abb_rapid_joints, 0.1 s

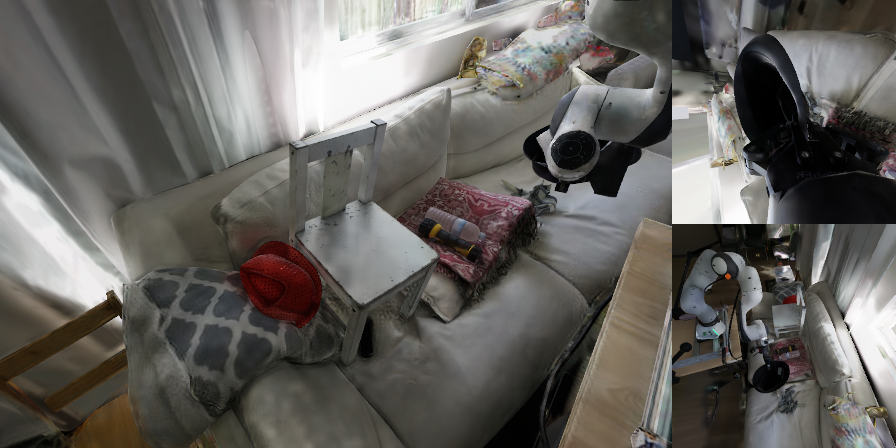R joints 0 46 -35 -130 -120 151 88, 334 -413 293, 2 -81 -59, -13 58 -80, 11. Camera 273 534 843, 53 -50 -69, -73 -68 -7
MoveAbsJ [-0.5,45.8,-34.9,-130.0,-120.0,151.5,88.0], vmax, fine, tool0;
g_MoveTo 10.9;

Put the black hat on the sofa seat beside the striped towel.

MoveAbsJ [-8.5,52.1,-33.0,-122.3,-120.2,154.8,89.7], vmax, fine, tool0;
g_MoveTo 0.0;
